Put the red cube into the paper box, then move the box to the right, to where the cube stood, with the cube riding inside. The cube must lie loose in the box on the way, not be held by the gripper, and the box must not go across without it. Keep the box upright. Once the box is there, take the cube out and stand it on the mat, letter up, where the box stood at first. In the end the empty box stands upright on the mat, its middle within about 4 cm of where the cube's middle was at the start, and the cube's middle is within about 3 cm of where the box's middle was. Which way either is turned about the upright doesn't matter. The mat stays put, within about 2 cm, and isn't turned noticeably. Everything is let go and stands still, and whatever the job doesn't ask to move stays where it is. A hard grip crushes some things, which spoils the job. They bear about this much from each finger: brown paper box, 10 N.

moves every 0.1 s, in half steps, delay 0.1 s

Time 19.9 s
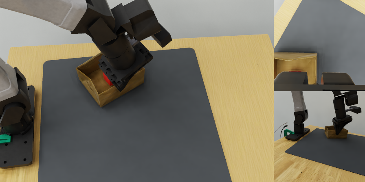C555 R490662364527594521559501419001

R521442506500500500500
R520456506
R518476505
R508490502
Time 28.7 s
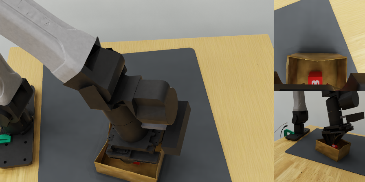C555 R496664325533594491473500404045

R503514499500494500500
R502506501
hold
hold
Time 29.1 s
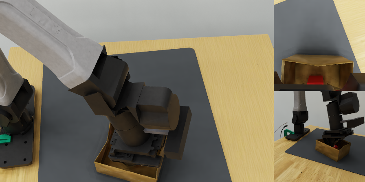C555 R497667325532594491474500403045

R503496499500494500495
R503496499500494500495
R504496500501496498491
R504496500501498498491
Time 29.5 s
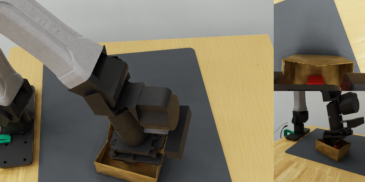C555 R497667324532594491475499403037

R503496499501498498495
R503496499500500500491
R503496499501500498491
R504496500501500498491
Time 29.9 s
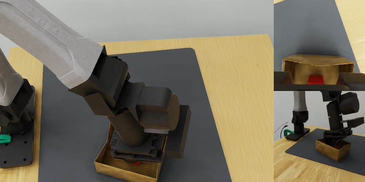C555 R497667324532594491476499403027

R504496500501500498491
R504496500501500498495
R503496499500500500495
R513484496498500495495
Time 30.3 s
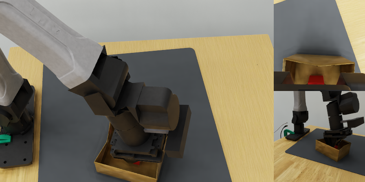C555 R497667325532594492477500403026

R524472492497500492505
R526436493497500492500
R524406492498500495500
R522398493498500495500
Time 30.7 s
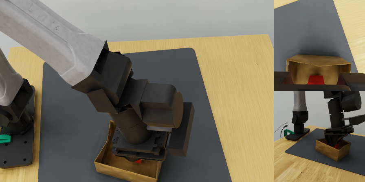C555 R497663324531595492477500403026

R522400493497500492500
R515436497496500494500
R511466497496500494500
R506484496
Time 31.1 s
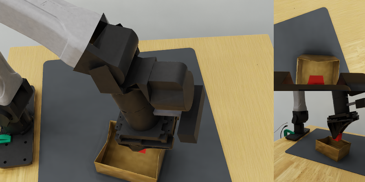C555 R500650324531595492477500403026

R502488496
R504488497
R504488497
R504488497
R504490497
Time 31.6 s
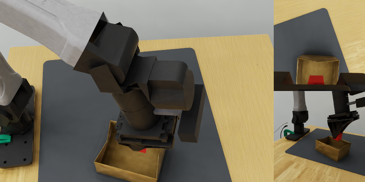C555 R500650324531595492477500403026

R503492499
hold
hold
hold
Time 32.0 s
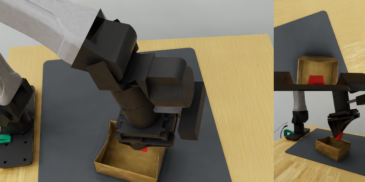C555 R500648324533594492477500403026

hold
R495500513500494500500
R491502527500488500500
R482502553502476501500
R468510571501466503500
R464520560502472505500
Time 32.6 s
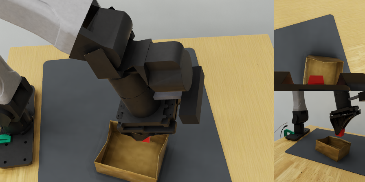C555 R501646329537593494485499401026

R459526562502470510500
R458526568502466510500
R460526560502470510500
R459524562503470508500
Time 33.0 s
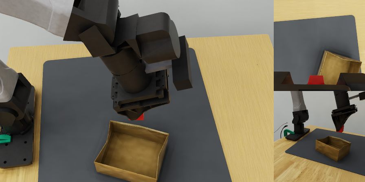C555 R497646340537593500503498400026

R458524568503466508500
R460524560502470510500
R459524562500470509500
R456526568500466509500
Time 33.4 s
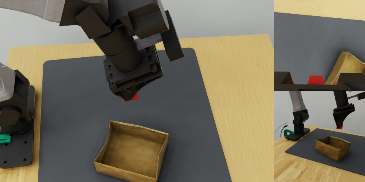C555 R494646351537593507521499402026

R460526556500472509500
R460528556498472508500
R457530561497470510500
R462530552497474510500
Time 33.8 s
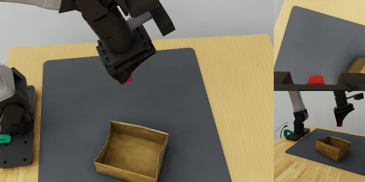C555 R490646363535593514540499408026

R466550543498480508500
R470572541498482508500
R466582536496484512500
R467592517494490515500
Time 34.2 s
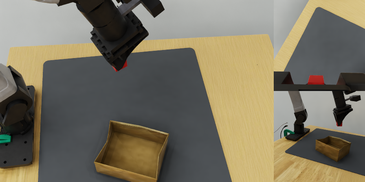C555 R487650373534592521555499416026

R473600504494496512500
R474592493494500512500
R470578489493502514500
R475554487494504512500
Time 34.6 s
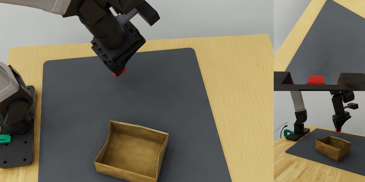C555 R486661376532592522558499419026

R479540489495504511500
R480534487495504511500
R480532487495504511500
R480532487495504511500
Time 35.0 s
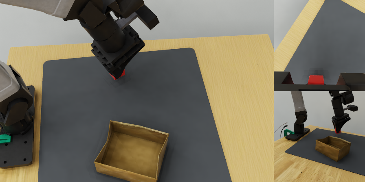C555 R486662376532592522558499419027

R480532487495504511500
R483526489495502509530
R492514494497502505530
R499504497499502502520
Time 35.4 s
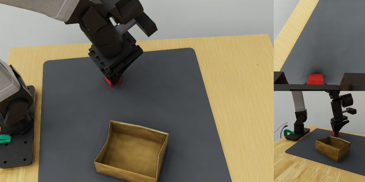C555 R483666374528594519558500418046

hold
hold
hold
hold
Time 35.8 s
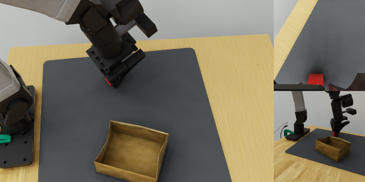C555 R483666374527594519557500418056

hold
R508490506502500496500
R515478510504500493500
R512446508504500493517
R507414504504500493517
R503382499505500489508
R501368498508500488500
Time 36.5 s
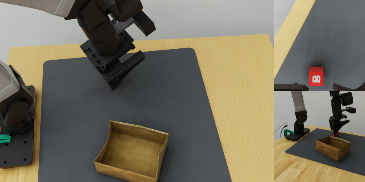C555 R481661373524596517557500418074

R497382496505500489500
R497402496505498491500
R504436500505498491500
R509458505505498489500
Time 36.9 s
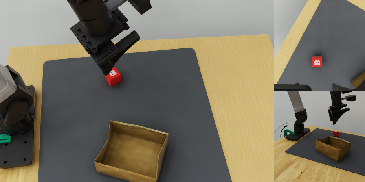C555 R478646371524596517557500418072

R509470505505498491500
R507474504504498493500
R509474505505498491500
R509472505505498491500
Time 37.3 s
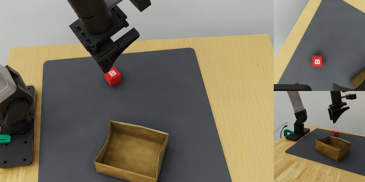C555 R478645371524595517557500418072

R509476505504498493500
R505486503
R502496501
hold
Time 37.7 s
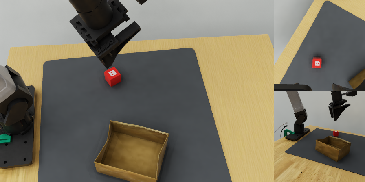C555 R479641372528594519557500418072

hold
hold
hold
hold
hold
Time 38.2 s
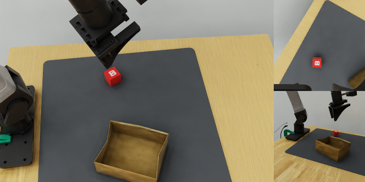C555 R479641372528594519557500418072

hold
hold
hold
hold
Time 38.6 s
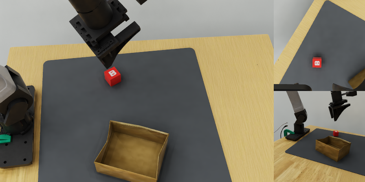C555 R479641372528594519558500418072

hold
hold
hold
hold
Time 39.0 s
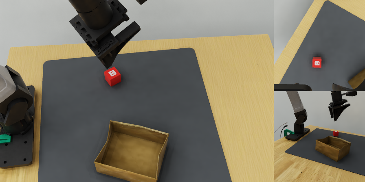C555 R479641372528594519558500418072

done
